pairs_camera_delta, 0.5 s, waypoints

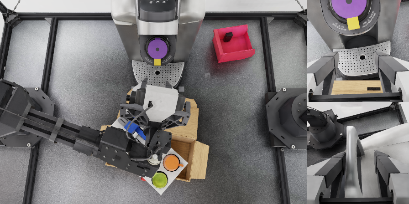R 23 -311 515, -94 15 32, 3 -86 50, 33. L 8 -46 579, 7 -76 65, 99 14 6, 43. Camera 815, -2 -27 -96

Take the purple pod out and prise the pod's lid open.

R: position x=+0 y=+0 z=+0 rotation rx=-0.1 ry=+0.0 rz=+0.0 grip=-1 | L: position x=+2 y=-10 z=-5 rotation rx=+5.0 ry=+5.8 rz=-7.0 grip=-1
